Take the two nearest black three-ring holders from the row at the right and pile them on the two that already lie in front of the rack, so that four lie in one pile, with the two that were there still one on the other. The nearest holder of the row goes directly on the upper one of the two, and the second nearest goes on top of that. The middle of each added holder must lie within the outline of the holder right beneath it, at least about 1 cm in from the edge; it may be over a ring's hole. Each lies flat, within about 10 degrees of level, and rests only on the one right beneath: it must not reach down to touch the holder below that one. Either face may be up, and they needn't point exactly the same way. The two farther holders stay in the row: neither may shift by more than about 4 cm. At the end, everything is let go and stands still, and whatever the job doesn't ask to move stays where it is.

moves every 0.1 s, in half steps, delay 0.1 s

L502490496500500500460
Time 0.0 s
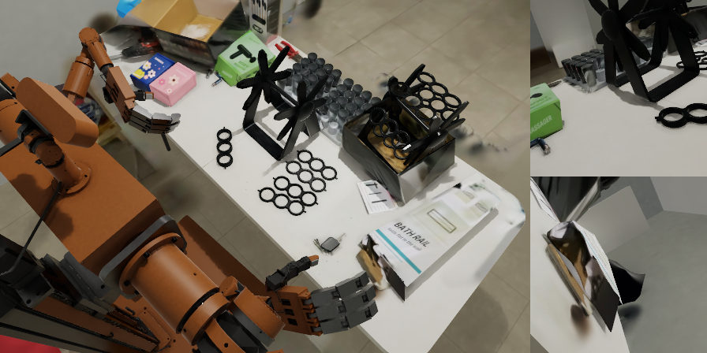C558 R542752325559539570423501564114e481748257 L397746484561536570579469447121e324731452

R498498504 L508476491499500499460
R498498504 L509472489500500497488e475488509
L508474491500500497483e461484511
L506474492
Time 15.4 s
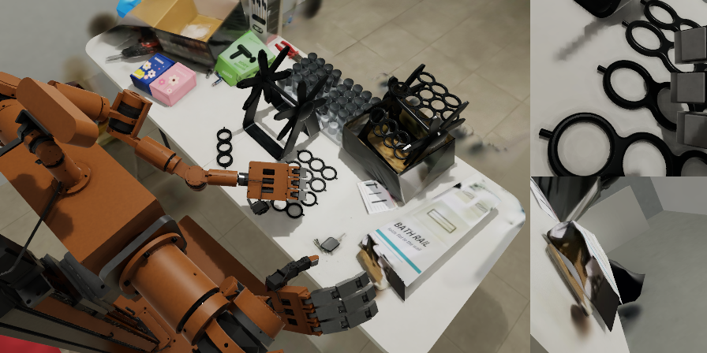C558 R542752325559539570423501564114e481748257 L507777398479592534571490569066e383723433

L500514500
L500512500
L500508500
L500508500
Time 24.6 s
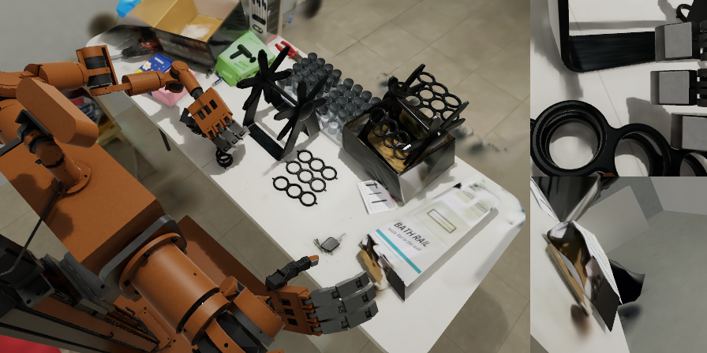C558 R542752325559539570423501564114e481748257 L458772459518591537597489479044e365708464

L499520499
L501514499
L501510499e522494491
L500508500
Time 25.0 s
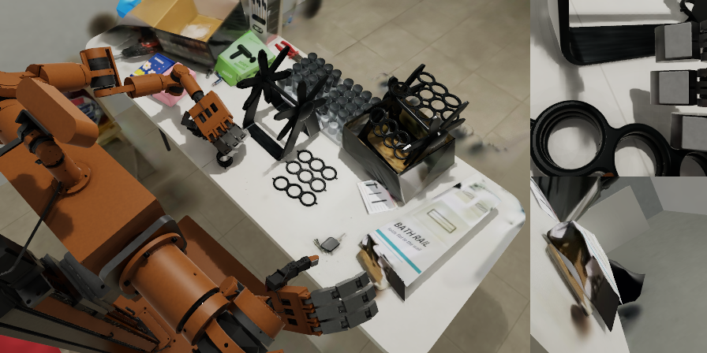C558 R542752325559539570423501564114e481748257 L458776459518591537597489479044e368708462

L500504500499500501519e514496495
L501500499499500501519
hold
hold
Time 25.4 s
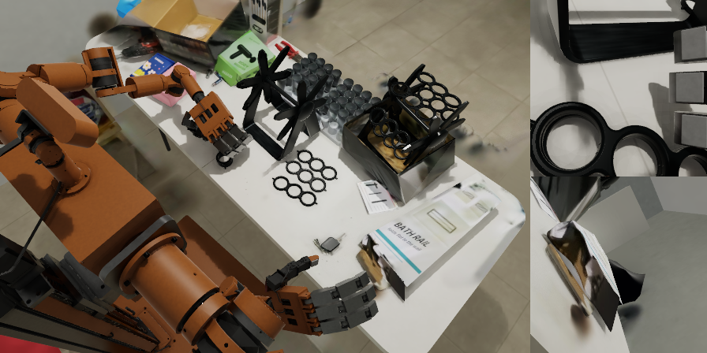C558 R542752325559539570423501564114e481748257 L458776459518591537597489479063e370708462

hold
hold
L500492500
L500484500
L500478497
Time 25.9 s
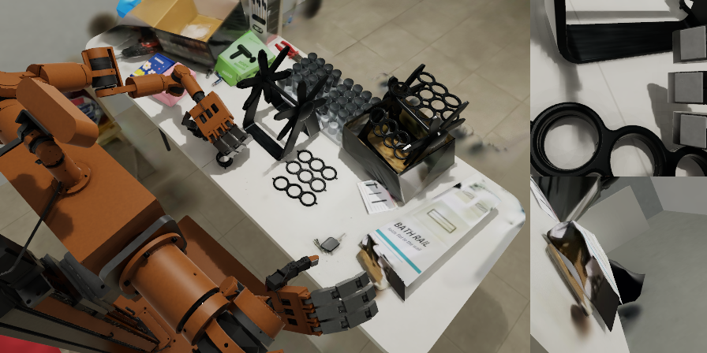C558 R542752325559539570423501564114e481748257 L458775459518591537597489479062e369708462

L496476496
L496476496
L499478496
L498480491
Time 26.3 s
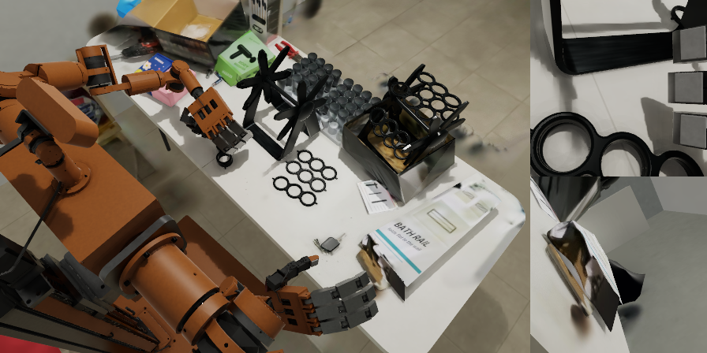C558 R542752325559539570423501564114e481748257 L458769458518591537597489479062e363708465

L495480486
L494480484
L494482484
L494482484
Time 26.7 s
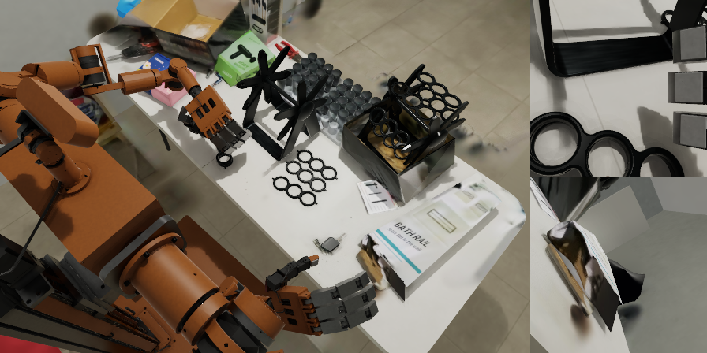C558 R542752325559539570423501564114e481748257 L457765455518591537597489479062e358709466

L495480483
L495480483
L496486490
L496488490
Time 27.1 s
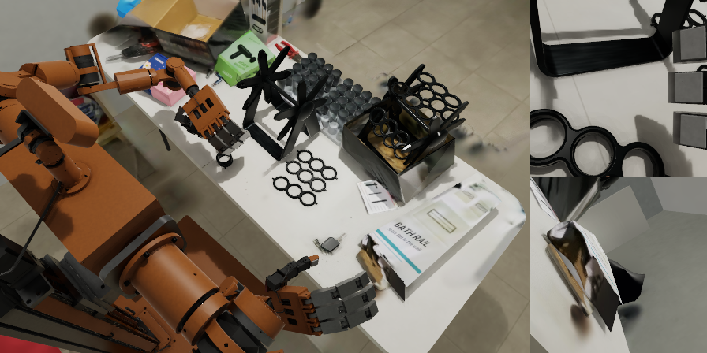C558 R542752325559539570423501564114e481748257 L456761451519591537597489479062e353710468

L497482484
L495480483
L495482483
L496490490
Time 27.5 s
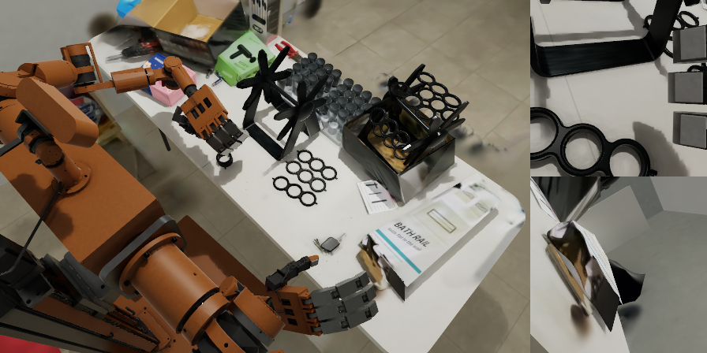C558 R542752325559539570423501564114e481748257 L455757448518591537597489479062e350710468

L496490490
L495482486
L495480483
L494482481
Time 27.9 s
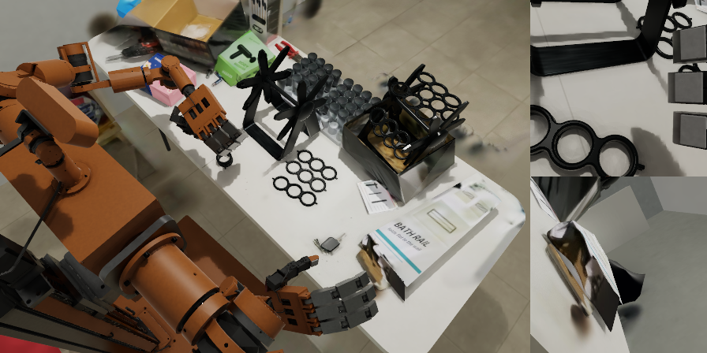C558 R542752325559539570423501564114e481748257 L455754445518591537597489479062e348709469

L496490490
hold
hold
hold
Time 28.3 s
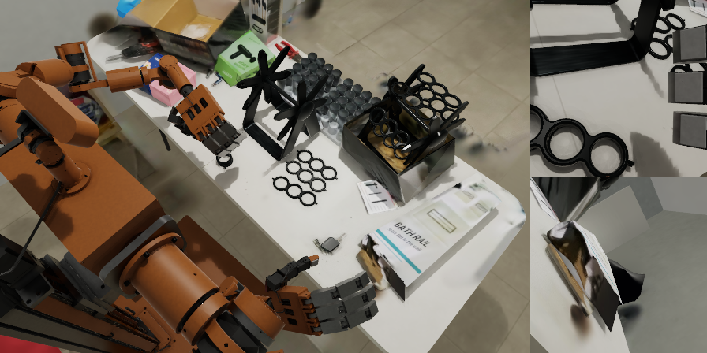C558 R542752325559539570423501564114e481748257 L454751442519591537597488479062e346709469

hold
L504502499e501502499
L512504495499496501500e506502497
L523510490499492501500e509504495
L538516485500490503500e517506492
L548520479498486504500e525508489
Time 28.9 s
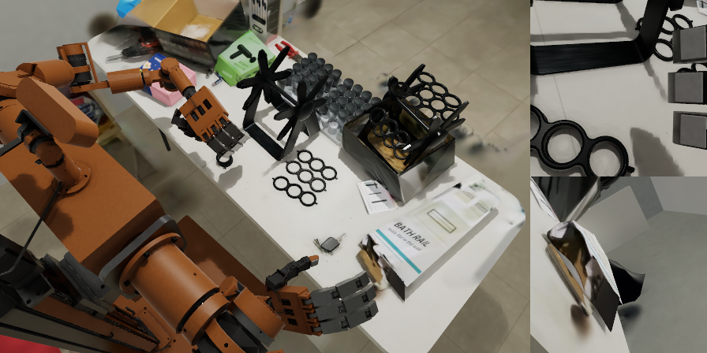C558 R542752325559539570423501564114e481748257 L457754442516591537598490483062e347710469

L557522473497484505500e528510486
L561526469497482505500e533510483
L566528465498480507500e535510482
L570530464498476507500e539510478
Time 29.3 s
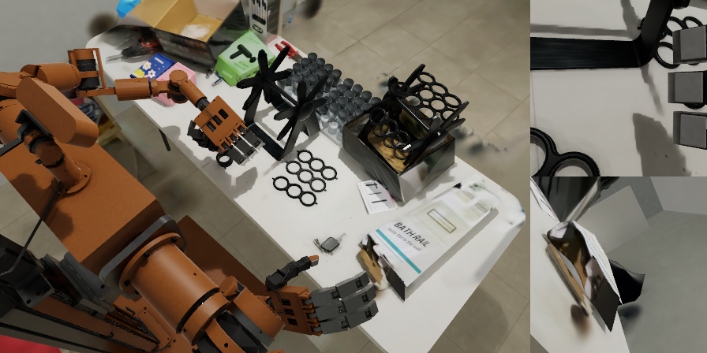C558 R542752325559539570423501564114e481748257 L470759435507593537600494496062e354712465

L573530462500474506500e541510477
L572530457501474507500e544510474
L570528456501474507500e547508471
L567526458501474504500e546506470
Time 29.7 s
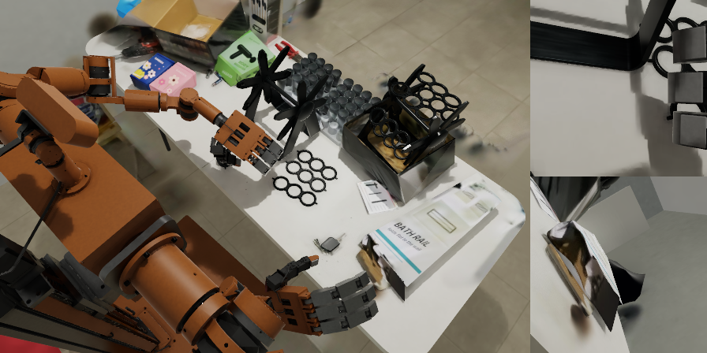C558 R542752325559539570423501564114e481748257 L485766427494593536599500516062e363714460

L565522458503472503500e546506467
L560516457503472503500e544504466
L556512461504474502500e544502466
L552508462504474499500e543502464
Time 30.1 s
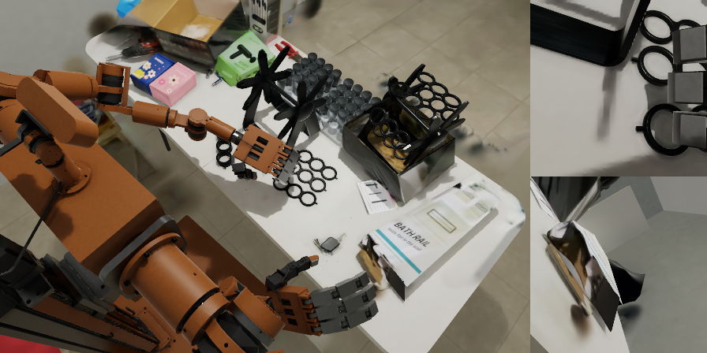C558 R542752325559539570423501564114e481748257 L498771418484592536593502536062e372715453

L546502464506474497500e540500464
L539496465503474497500e539498465
L536492471504476496500e536498465
L530488470505478493500e534496466
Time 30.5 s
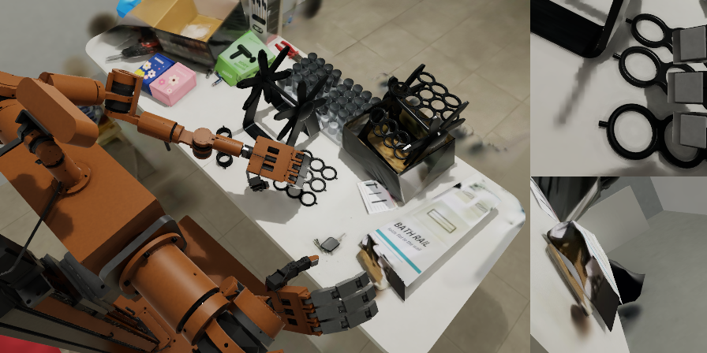C558 R542752325559539570423501564114e481748257 L508771411479591535584499554062e381715446

L526484472503478495500e530496470
L522480480506482495500e528494472
L515482478502484493500e522494477
L512484484502486493500e517496480
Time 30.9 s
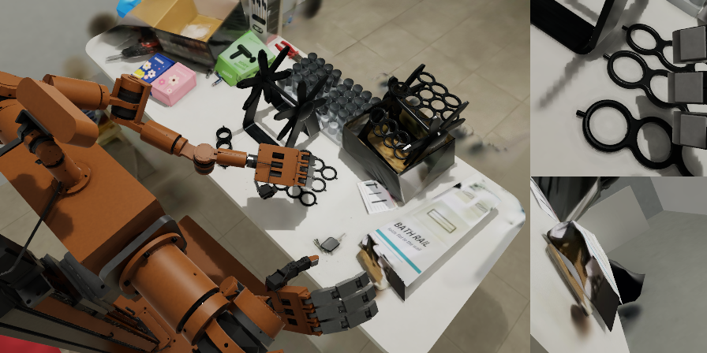C558 R542752325559539570423501564114e481748257 L513768406477591534575494566062e387714440

L511484488503490495500e514498482
L506488492502492496500e511498488
L503494495e506498495
Le503498497
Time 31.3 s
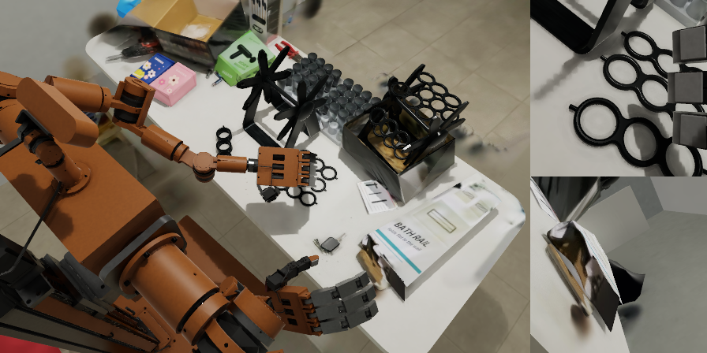C558 R542752325559539570423501564114e481748257 L514765404478592533570491571062e390714437

hold
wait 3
L507504507
L515508516
L516510521
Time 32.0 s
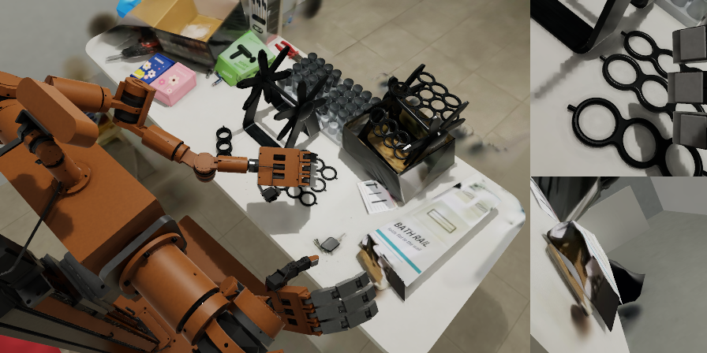C558 R542752325559539570423501564114e481748257 L515766405478592533569491571062e390714436

L515508516
L513508515
L512506513
L511506512
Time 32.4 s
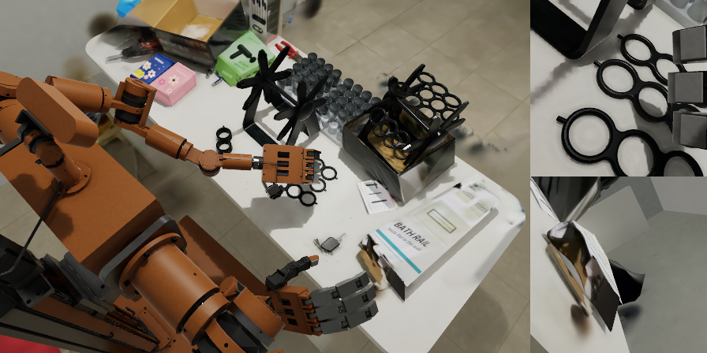C558 R542752325559539570423501564114e481748257 L518768409478592533569491572062e391713435

L509506510
L509504510
L508504509e501508489
L505502506e499508490
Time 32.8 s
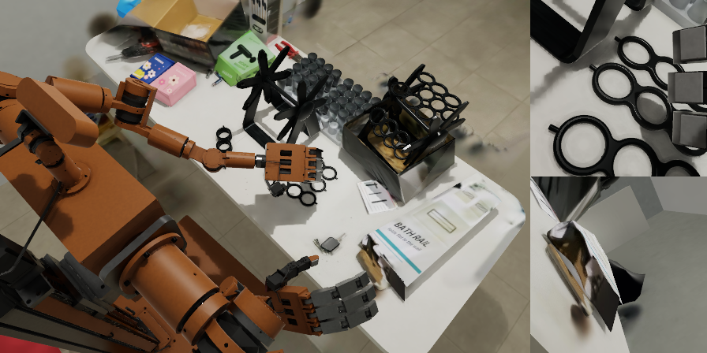C558 R542752325559539570423501564114e481748257 L521769411478592533569490572062e392713434

L501506501
L500510500
L500510500
L500508500
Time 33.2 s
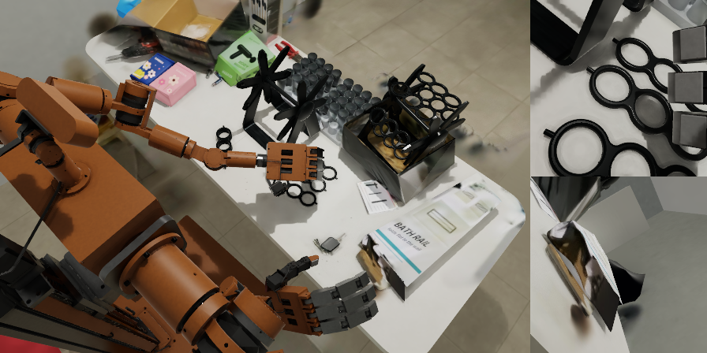C558 R542752325559539570423501564114e481748257 L521770412478592534569490571062e392714433

L500506500
L500506500
L500506500
L500506500
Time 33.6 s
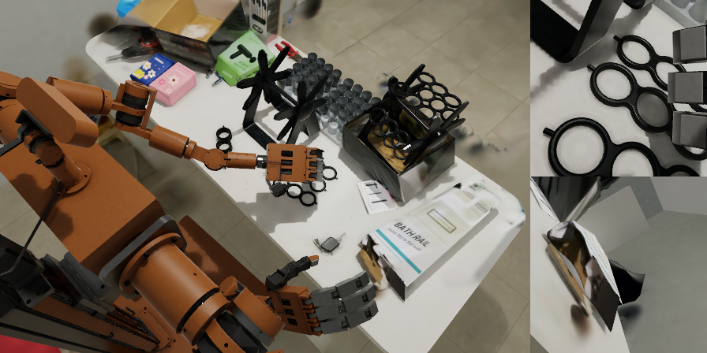C558 R542752325559539570423501564114e481748257 L521771412478592534569490572062e392714433

L500504500
L500504500e498510491
L500504500e496510490
L499506499
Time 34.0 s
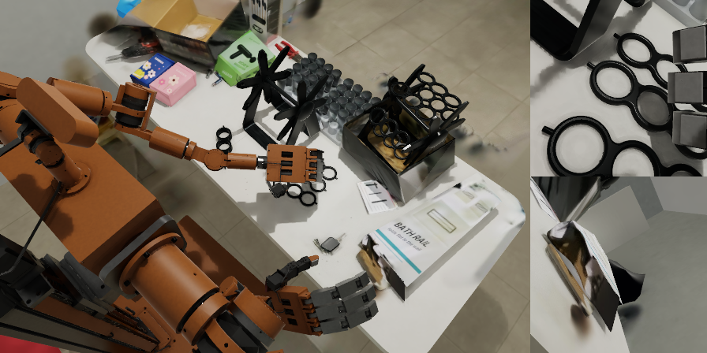C558 R542752325559539570423501564114e481748257 L522772412478592534569490571062e392715432

L500506500
L500506500
hold
L500504500
